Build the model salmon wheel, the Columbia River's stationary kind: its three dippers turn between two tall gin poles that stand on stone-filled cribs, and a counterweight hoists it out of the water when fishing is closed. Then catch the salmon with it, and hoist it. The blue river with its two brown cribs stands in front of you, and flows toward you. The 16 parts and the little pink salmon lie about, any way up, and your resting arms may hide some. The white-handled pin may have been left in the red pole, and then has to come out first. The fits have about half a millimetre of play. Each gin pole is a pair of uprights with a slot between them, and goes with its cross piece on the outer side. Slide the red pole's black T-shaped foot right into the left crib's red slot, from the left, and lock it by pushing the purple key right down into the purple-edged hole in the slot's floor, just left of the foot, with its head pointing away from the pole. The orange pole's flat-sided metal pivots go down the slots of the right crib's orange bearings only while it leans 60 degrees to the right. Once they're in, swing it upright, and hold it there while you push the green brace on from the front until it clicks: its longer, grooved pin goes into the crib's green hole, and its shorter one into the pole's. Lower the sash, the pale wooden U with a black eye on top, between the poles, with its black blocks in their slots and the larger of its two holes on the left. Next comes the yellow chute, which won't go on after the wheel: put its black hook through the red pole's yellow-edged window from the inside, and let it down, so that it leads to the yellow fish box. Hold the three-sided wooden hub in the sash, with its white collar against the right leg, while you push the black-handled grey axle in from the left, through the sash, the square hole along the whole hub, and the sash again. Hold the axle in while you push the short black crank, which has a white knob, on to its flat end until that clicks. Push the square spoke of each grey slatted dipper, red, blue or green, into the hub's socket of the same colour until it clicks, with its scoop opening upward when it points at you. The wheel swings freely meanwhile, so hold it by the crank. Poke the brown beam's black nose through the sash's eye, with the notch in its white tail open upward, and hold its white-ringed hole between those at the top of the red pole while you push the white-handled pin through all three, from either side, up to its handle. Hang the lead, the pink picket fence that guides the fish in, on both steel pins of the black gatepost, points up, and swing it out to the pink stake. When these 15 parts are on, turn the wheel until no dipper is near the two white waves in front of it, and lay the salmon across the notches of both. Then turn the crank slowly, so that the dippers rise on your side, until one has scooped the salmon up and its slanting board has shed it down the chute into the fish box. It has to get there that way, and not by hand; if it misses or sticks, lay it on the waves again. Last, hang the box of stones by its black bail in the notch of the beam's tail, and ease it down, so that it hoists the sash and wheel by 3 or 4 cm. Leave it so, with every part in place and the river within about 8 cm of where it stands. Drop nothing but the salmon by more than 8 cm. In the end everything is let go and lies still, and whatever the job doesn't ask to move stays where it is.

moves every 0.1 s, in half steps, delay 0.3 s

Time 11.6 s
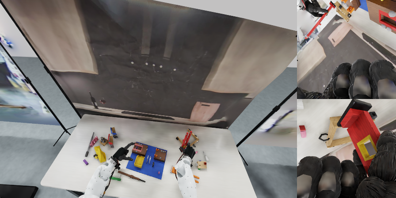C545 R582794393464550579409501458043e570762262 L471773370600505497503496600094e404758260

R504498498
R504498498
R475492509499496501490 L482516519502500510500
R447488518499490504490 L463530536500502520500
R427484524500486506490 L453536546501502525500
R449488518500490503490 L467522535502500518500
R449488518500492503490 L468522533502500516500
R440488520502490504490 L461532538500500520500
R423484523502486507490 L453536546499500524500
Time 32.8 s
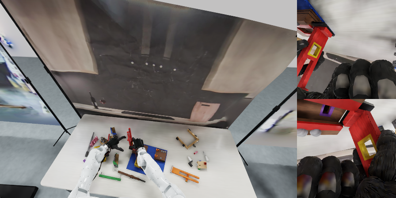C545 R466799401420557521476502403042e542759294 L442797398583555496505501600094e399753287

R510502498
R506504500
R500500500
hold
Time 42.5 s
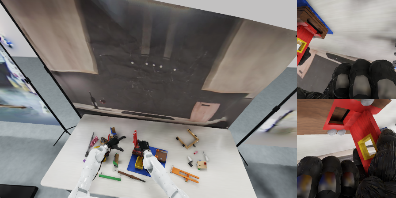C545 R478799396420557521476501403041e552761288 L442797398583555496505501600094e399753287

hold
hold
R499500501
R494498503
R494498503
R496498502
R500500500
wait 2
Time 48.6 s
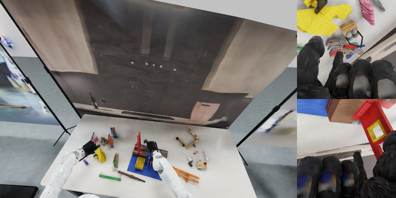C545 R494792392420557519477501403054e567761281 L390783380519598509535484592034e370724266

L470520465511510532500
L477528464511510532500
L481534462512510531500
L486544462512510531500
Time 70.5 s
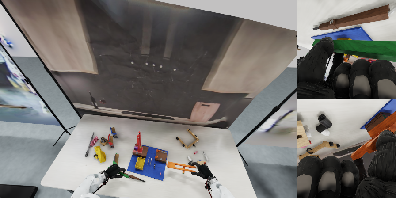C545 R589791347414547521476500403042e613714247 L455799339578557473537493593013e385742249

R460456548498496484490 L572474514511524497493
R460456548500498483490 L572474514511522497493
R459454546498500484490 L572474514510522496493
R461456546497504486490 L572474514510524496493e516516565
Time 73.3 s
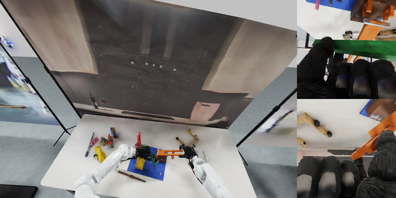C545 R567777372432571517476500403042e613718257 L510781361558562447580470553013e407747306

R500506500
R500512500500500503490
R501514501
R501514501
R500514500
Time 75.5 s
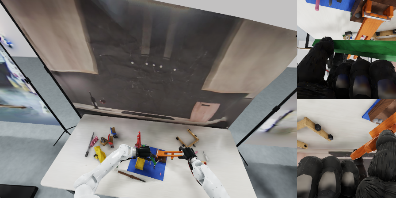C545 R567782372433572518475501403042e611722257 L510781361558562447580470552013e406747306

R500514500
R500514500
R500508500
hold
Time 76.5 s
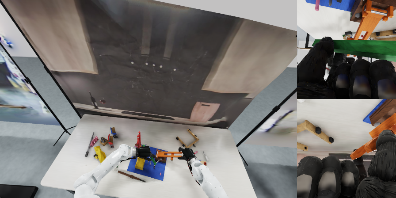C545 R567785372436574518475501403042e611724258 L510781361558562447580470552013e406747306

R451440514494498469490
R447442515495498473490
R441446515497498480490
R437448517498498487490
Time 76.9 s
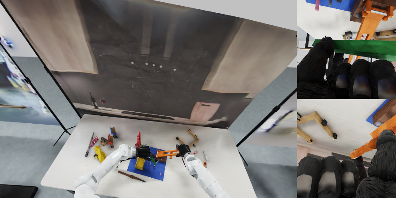C545 R561775373456589512474501403042e611723264 L510781361558562447580470552013e406747306

R434454517498498487490
R432460516497498486490
R430466516497496486490
R430470516495496487490
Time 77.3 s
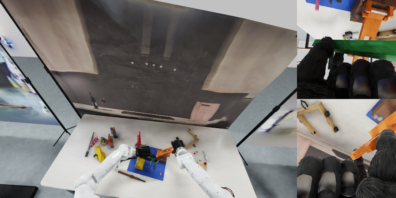C545 R552766376471595509474501403042e607728276 L510781361558562447580470552013e406747306

R455484509497498494490
R459488508498498496490
R462492508497502492490
R458490509497500492490
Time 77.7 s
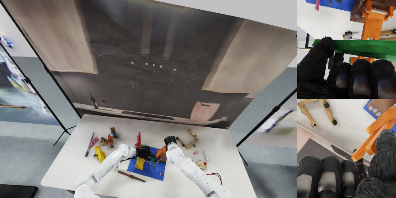C545 R540760379481598506476502403041e599733290 L510781361558562447580470552013e406747306

R472496506
R479498505498500496490
R480500503497500494490
R479500505
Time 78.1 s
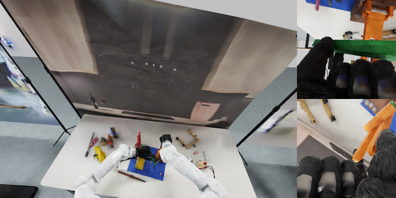C545 R533758381486599505476502403041e593734298 L510781361558562447580470552013e406747306

R483500503498500496490
R484500502
R484500502497500497490
R484500502497500497490e492486523
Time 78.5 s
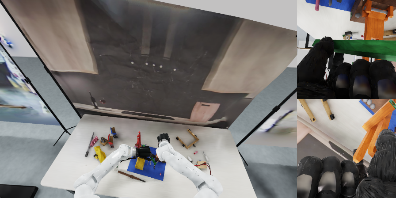C545 R530757382489599505476502403041e590734302 L510781361558562447580470552013e406747306

R487500502e495482520
R494502500
hold
hold
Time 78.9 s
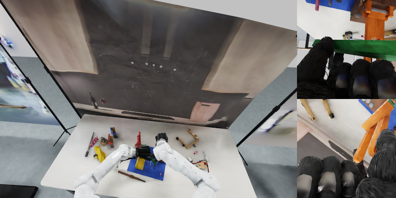C545 R527757382492600504476502403041e588733305 L510781361558562447580470552013e406747306

hold
L508500497506492511493
L517500497510482524493
L522494485510482527493
L522494483510482527493
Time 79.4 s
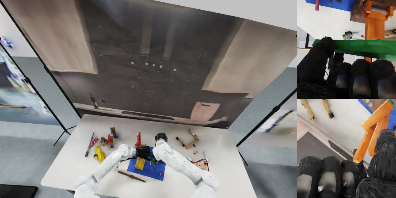C545 R526757383492600504476502403041e588732306 L510782362558563448579472554013e406747306

L524496484510482527493
L524496484510482527493
L527494484512482525493
L529492484512482525493
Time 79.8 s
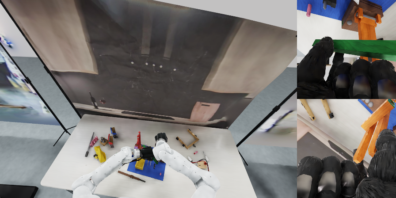C545 R526757383492600504476501403041e588732306 L513782362550578462575483564013e404747304

L529494484510482527493
L531492485510482527493
L529490487512482525493
L531490485512482525493
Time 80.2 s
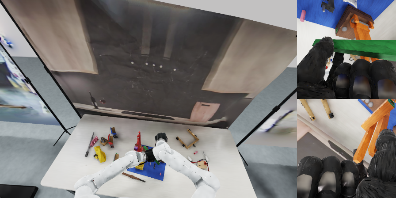C545 R526757383492600504476501403041e588732306 L517783361537590476567493574013e408749305

L531492485510482527493
L532492487510482527493
L531502491512482528493
L529510489512482528493
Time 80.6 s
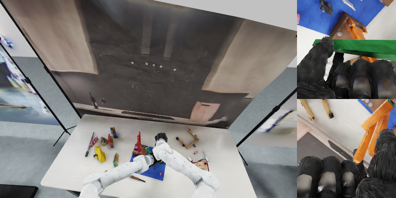C545 R526757382491600504476501403041e588732306 L520782359521597488555499583013e418750308

L529526489510480527493
L528540491510480527493
L524552490509482528493
L521552490508484524493
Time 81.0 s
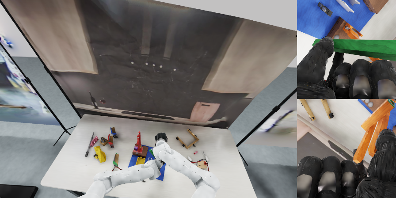C545 R526757382491600504476501403041e588732306 L525784358502600498542502591013e433750312

L518546493506488520493
L515538493505490515493
L510532493503492511493
L508526494503494508493
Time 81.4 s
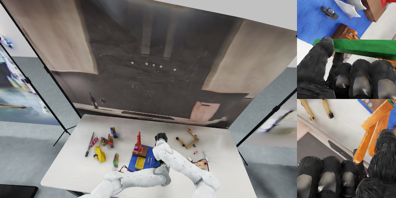C545 R526757382491600504476501403041e588732306 L529793357484599503530501596013e448750311

L506522494502496507493
L506516494502496507493
L507514496503496506493
L507514496502496504493
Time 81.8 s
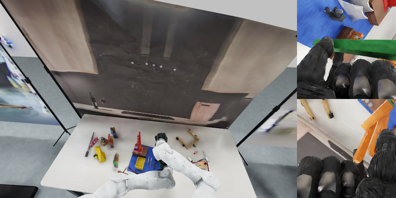C545 R526757382491600504476501403041e588732306 L530799357476597505524501597013e455749309

L506516494500496506493
L504512496e519504483
L504506496e511504486
L503504494
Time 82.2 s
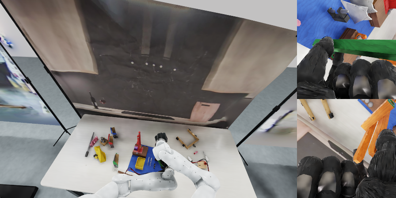C545 R526757382491600504476501403041e588732306 L531802357472596506521500598013e459749307

hold
hold
hold
hold
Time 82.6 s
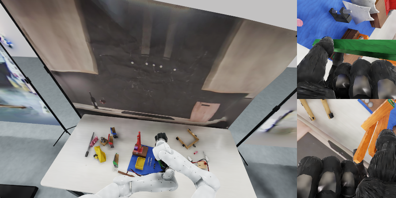C545 R526757382491600504476501403041e588732306 L531803356471596506521501598013e461749306

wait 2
L502500507501498501493
L502500513
L502498510
L503498511503498500493
L505498513
L503498517
L503498517501498501493
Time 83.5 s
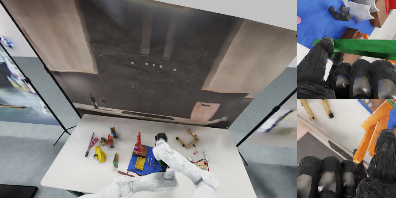C545 R526757382491600504476501403041e588732306 L532804357470595506520500598013e462749306

L503498517
L506496517
L502496513
L500498511
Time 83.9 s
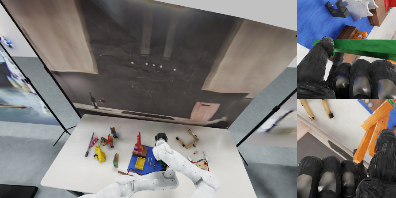C545 R526757382491600504476501403041e588732306 L533804360470595506519500598013e464748306

L502498516
L502498518
L502498518
L499498513
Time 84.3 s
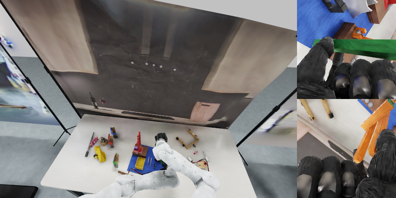C545 R526757382491600503476501403041e588732306 L534803362470595506519499598013e466746306

L500498514
L502498516
L502498518
L502498518
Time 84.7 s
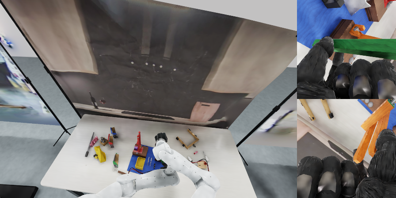C545 R526757382491600503476501403041e588732306 L534803364470595506519500598013e467745307

L500498511
L500498506
L499498504
L500500500
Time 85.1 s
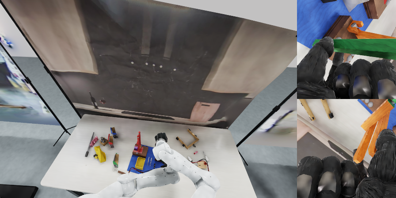C545 R526757382491600503476501403041e588732306 L535804367470595506519500598013e468744307

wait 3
R500500500500500497522 L500500500500500500522
R500500500500500497522 L500500500500500500522
R500500500499500499517 L500500500500500500512
R500496503
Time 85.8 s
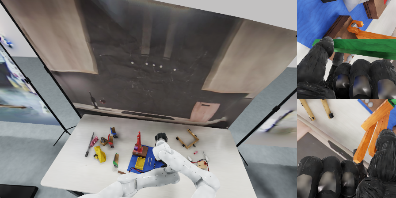C545 R526757382491600503476501403041e588732306 L535804367470595506519500598013e469744307

R499494504
R499492504
R499492504
R502468504 L507476498
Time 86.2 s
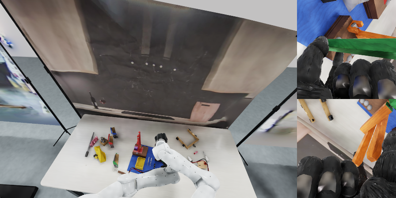C545 R526758382492600501476500403053e587732307 L535804367470595506519500598024e469744307

R503444503 L516452498
R504418504 L515440476
R504408504 L509444450
R521438512510504504500 L489466437500504497500
R537474519511510508500e532476487 L472484434497506494500
R548502516507514507500e536480477 L460494437496506496500
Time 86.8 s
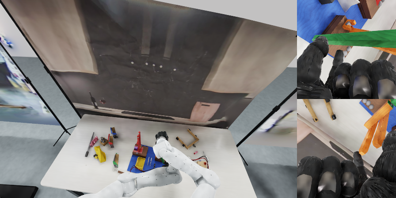C545 R527749381492600500475498403053e588729308 L536795363469595506518500598024e468744308

R553520517509516505500 L451482464493512490500
R551538519509516508500 L442472489491516486500
R554552516506516508500 L431466506490516485500e398526499
R553552517506516508500 L434464511490516485500e401520494
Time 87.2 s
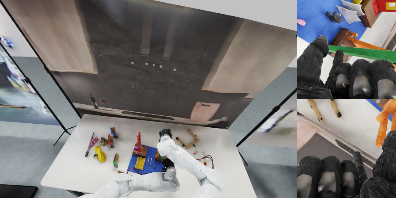C545 R534745384487599506469502405053e593725306 L531791351473596505522501598024e458748308

R553554517506516508500 L434466514488514483500
R551554516506516508500 L434464523491514483500
R553552514506516508500 L434462525491516483500
R553552514506516508500 L433462524491516486500
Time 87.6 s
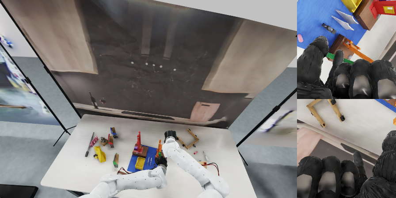C545 R543755387481597513459504409053e597728299 L519785352483599500534506594024e439752309

R554552516504516507500 L431462526491514486500
R554554516504514507500 L434462525493514485500
R553552517507516507500 L431462528493514485500
R554552516507516507500e487538468 L431464526493514485500
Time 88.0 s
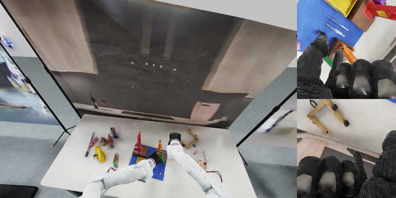C545 R553765391477595519449504414053e598732292 L507778355494600493547509588024e420750309

R548554516506516508500e480542469 L430462527493514485500
R548556516506516511500 L430464527491514486500
R548554516506514511500 L431464528493514487500
R551552516506516508500 L428464526493514485500
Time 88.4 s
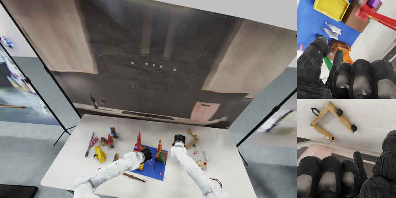C545 R563776394474593526440505420053e597737287 L495771359505599486558509581024e404745306

R548552516506516508500 L427464524493512485500
R547552515506514508500 L424466524493510485500
R548552516506514508500e466534489 L427466519494510483500
R550552517506516508500e463534495 L424466516493508482500
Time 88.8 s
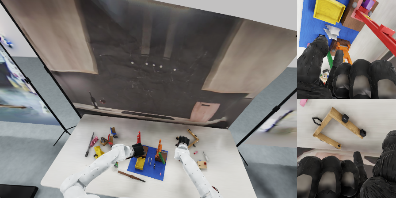C545 R572787397470590532431503428053e593744283 L483764363514597478569506572024e391738302

R548554516507516510500 L425468512493508482500e461472465
R548552516507516510500 L425468509494506480500e464472463
R548552516506516508500 L428468503495504479500
R543546516506514508500 L432474501495502482500
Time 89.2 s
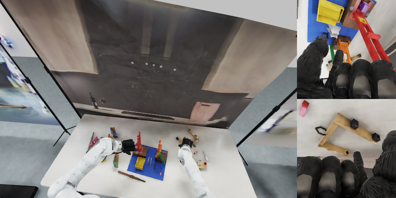C545 R582798401468586539424501435053e587749282 L470757365525592471575500566024e381731297

R529528514506508506500 L453484500497502489500
R514506508 L462488499498502490500
R503496506 L466486498497502489500
R500492506 L466488501496500490500e481468488
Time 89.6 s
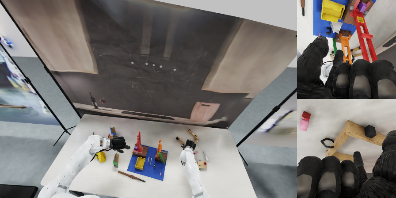C545 R591808403467583546418499443053e582752283 L458750365537587467577492563024e375726290

R500492506 L473488499498500493500e483468489
R500494506 L476492499498502496500
R500494506 L482492499498502496500
R500492506 L483494500498500496500
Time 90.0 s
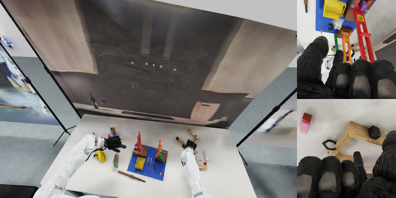C545 R592809403467582546417499444053e581753283 L452748365543583464577486562024e372722287

R500492506 L484492499500500494500
R500492506 L483494498e490478493
R500492506 L484494499498502496500e490476496
R500492506 L489498500
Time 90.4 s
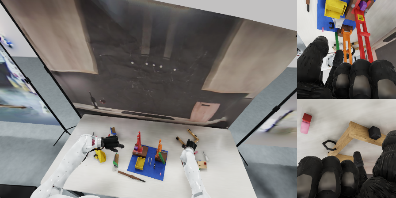C545 R592809403467582546417499444053e581753283 L449746365546581463577484561024e371719286

R500492506 L496498502
R499494504
R497496503
hold
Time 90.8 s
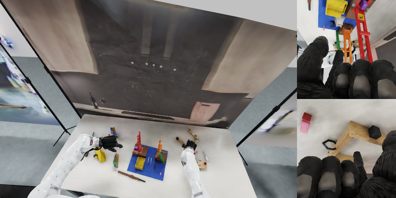C545 R592809403467582546417499444053e581753284 L447745364548579462577483561024e370717286

hold
hold
hold
R496512510500502500480
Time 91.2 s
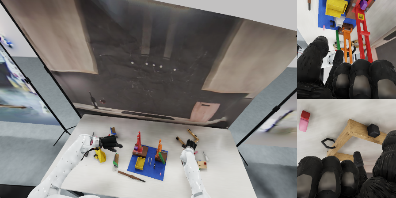C545 R591808404467582547417499444053e581753284 L447745364548579462577482561024e370717286

R491524519499502499480
R486528517497500500491
R488524513
R492520509
R493518507
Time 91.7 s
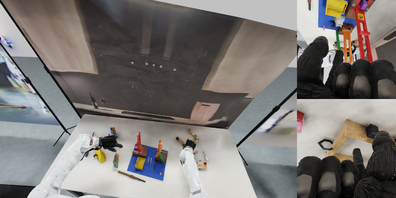C545 R590811406468582547417500444036e579753286 L447745364548580462577482561024e370717286

R494516506
R496512504
R494512503
R494514506
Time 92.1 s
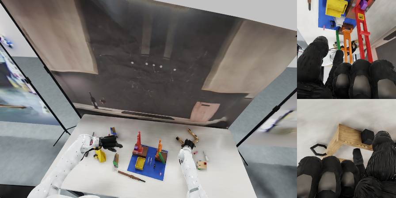C545 R589814408468582547417499444036e576753290 L447745364548580462577482561024e370717286

R496514504
R496508502
R499504499
hold
